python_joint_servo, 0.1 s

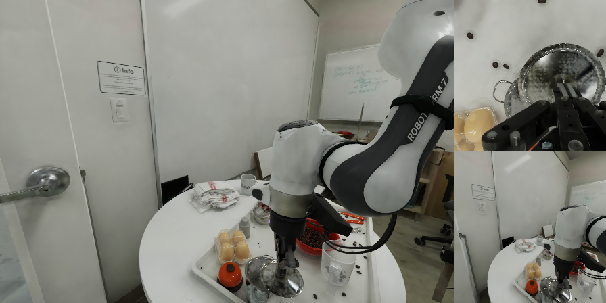R joints 19 44 7 -112 -12 157 -3, 533 266 106, 0 0 -100, -61 79 0, 2. Camera 411 615 480, 62 -74 -25, -76 -64 2
arm.servo_j([0.325, 0.774, 0.118, -1.959, -0.206, 2.735, -0.048])
arm.gripper.move(0.002)

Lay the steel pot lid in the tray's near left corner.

arm.servo_j([0.345, 0.642, 0.105, -2.199, -0.224, 2.841, -0.004])
arm.gripper.move(0.000)
